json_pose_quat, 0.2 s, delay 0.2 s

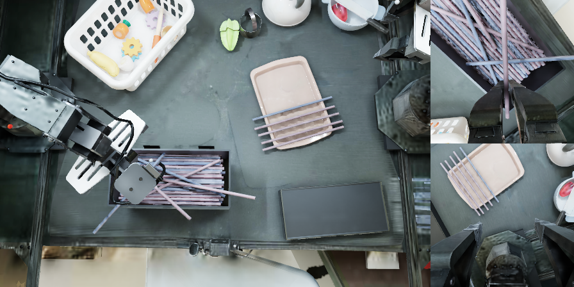R 54 -279 278, 10 34 -94, 96 -27 0, 62. L -156 170 190, -14 -16 -98, -76 65 0, 2. Camera -250 -8 838, 21 3 -98, 1 -100 -3
{"right": {"position": [0.054, -0.279, 0.278], "rotation": [0.107, -0.785, -0.593, -0.143], "gripper": 0.062}, "left": {"position": [-0.156, 0.170, 0.190], "rotation": [0.096, 0.418, -0.902, 0.046], "gripper": 0.002}}

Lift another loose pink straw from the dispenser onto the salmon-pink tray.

{"right": {"rotation": [0.106, -0.786, -0.593, -0.143]}, "left": {"position": [-0.125, 0.122, 0.189], "rotation": [0.082, 0.491, -0.866, 0.045], "gripper": 0.000}}
